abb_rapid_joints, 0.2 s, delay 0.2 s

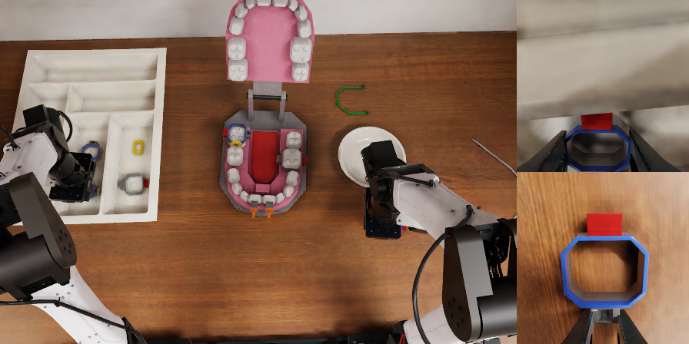R joints 7 97 48 -42 8 103, 254 -241 16, -2 -14 -99, -99 12 0, 16. L joints 20 117 77 -48 -2 -63, 346 392 18, 1 3 -100, 100 -10 0, 38. Camera 32 30 906, 36 -2 -93, -3 -100 1
T_ROB_R: MoveAbsJ [6.8,97.4,48.0,-42.2,7.8,103.5], vmax, fine, tool0;
T_ROB_R: g_MoveTo 15.5;
T_ROB_L: MoveAbsJ [20.5,116.8,77.2,-48.0,-1.8,-63.1], vmax, fine, tool0;
T_ROB_L: g_MoveTo 37.9;

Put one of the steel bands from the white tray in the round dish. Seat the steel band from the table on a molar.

T_ROB_R: MoveAbsJ [5.5,89.8,56.9,-55.1,7.4,98.8], vmax, fine, tool0;
T_ROB_R: g_MoveTo 0.0;
T_ROB_L: MoveAbsJ [19.3,111.2,84.9,-58.1,-1.8,-62.4], vmax, fine, tool0;
T_ROB_L: g_MoveTo 27.7;
